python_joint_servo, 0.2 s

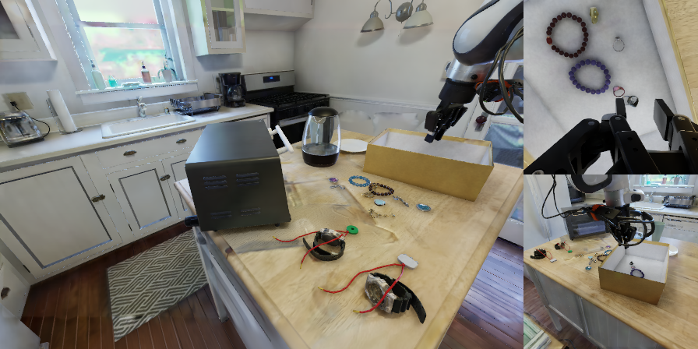R joints -22 4 -14 -131 3 145 -20, 463 -329 154, 16 -8 -98, 30 95 -3, 32. Camera 302 467 382, 71 -53 -47, -63 -78 -6
arm.servo_j([-0.386, 0.073, -0.241, -2.284, 0.055, 2.526, -0.352])
arm.gripper.move(0.032)

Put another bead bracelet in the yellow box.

arm.servo_j([-0.335, 0.101, -0.210, -2.247, 0.021, 2.494, -0.173])
